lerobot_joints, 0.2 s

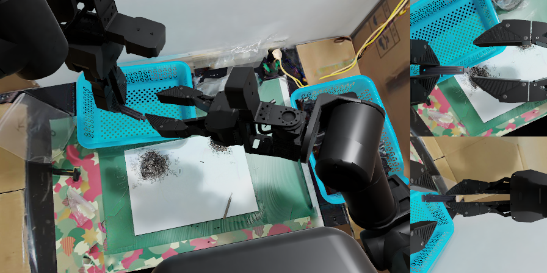R joints -5 -20 15 -146 -47 69 6, 374 67 211, 43 83 -36, 83 -52 -22, 46. L joints -111 40 -106 -105 20 34 -92, 402 145 210, -21 7 -97, -84 49 22, 14. Camera 152 17 773, 26 -5 -97, -19 -98 0
{"right_j1.pos": -4.6, "right_j2.pos": -20.0, "right_j3.pos": 15.1, "right_j4.pos": -146.2, "right_j5.pos": -47.2, "right_j6.pos": 69.1, "right_j7.pos": 5.9, "right_grip.pos": 43, "left_j1.pos": -110.8, "left_j2.pos": 39.5, "left_j3.pos": -106.4, "left_j4.pos": -104.8, "left_j5.pos": 19.9, "left_j6.pos": 33.9, "left_j7.pos": -92.4, "left_grip.pos": 13}

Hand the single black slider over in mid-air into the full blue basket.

{"right_j1.pos": -6.9, "right_j2.pos": -19.7, "right_j3.pos": 18.8, "right_j4.pos": -143.9, "right_j5.pos": -47.9, "right_j6.pos": 68.0, "right_j7.pos": 3.6, "right_grip.pos": 42, "left_j1.pos": -113.3, "left_j2.pos": 39.0, "left_j3.pos": -109.1, "left_j4.pos": -104.5, "left_j5.pos": 21.7, "left_j6.pos": 33.3, "left_j7.pos": -91.1, "left_grip.pos": 0}
